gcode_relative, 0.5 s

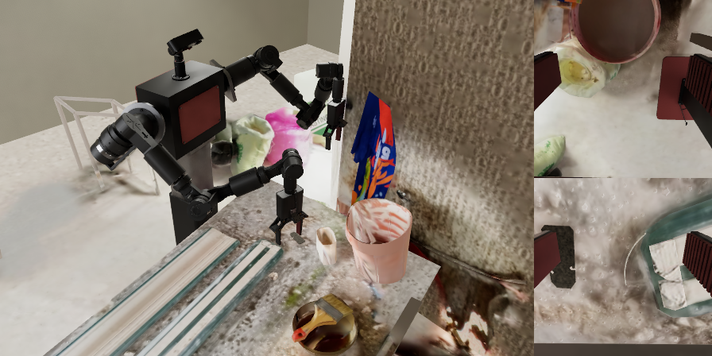R 488 -92 50, 0 0 -100, -35 -94 0, 86. L 368 470 138, -1 1 -100, 0 -100 -1, 86. Camera 1206 -1297 1281, -46 68 -56, 83 56 0

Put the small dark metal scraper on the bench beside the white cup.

T1 G91 G1 X-5.1 Y66.1 Z-30.5 A-0.1 B0.0 C-1.0 S85.6
